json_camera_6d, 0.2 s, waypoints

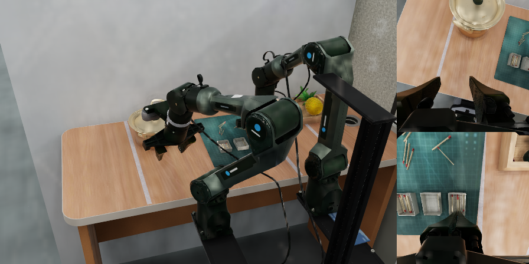R 198 22 1263, 0 84 54, 97 -12 20, 1. L -76 52 1068, -20 59 78, 85 -28 44, 60. Camera 734, 0 -84 -54
{"right": {"position": [0.198, 0.022, 1.263], "rotation": [-0.231, -0.530, 0.816, 0.973, -0.124, 0.195], "gripper": 0.001}, "left": {"position": [-0.076, 0.052, 1.068], "rotation": [-0.478, -0.755, 0.450, 0.855, -0.281, 0.437], "gripper": 0.060}}

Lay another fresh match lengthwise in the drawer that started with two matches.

{"right": {"position": [0.198, 0.020, 1.264], "rotation": [-0.229, -0.536, 0.813, 0.973, -0.122, 0.194], "gripper": 0.000}, "left": {"position": [-0.076, 0.052, 1.067], "rotation": [-0.477, -0.754, 0.451, 0.855, -0.280, 0.436], "gripper": 0.060}}
